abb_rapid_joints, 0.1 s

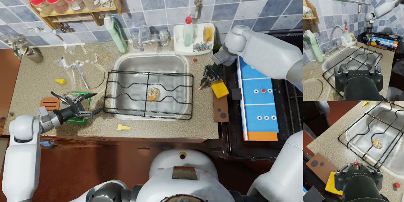R joints -137 -67 71 72 57 20 -67, 478 -99 449, -31 40 -86, 80 60 -1, 14. L joints 149 -27 -111 -106 -59 13 66, 363 370 605, 51 -72 -47, -82 -57 0, 76. Camera 148 7 1363, 26 16 -95, 3 -99 -16
T_ROB_R: MoveAbsJ [-136.9,-67.2,70.9,71.5,57.1,20.4,-66.8], vmax, fine, tool0;
T_ROB_R: g_MoveTo 14.2;
T_ROB_L: MoveAbsJ [148.6,-27.1,-110.7,-106.1,-59.2,12.9,66.0], vmax, fine, tool0;
T_ROB_L: g_MoveTo 76.3;

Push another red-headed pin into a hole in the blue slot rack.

T_ROB_R: MoveAbsJ [-136.7,-67.0,70.9,71.8,57.0,20.5,-66.7], vmax, fine, tool0;
T_ROB_R: g_MoveTo 0.0;
T_ROB_L: g_MoveTo 76.9;
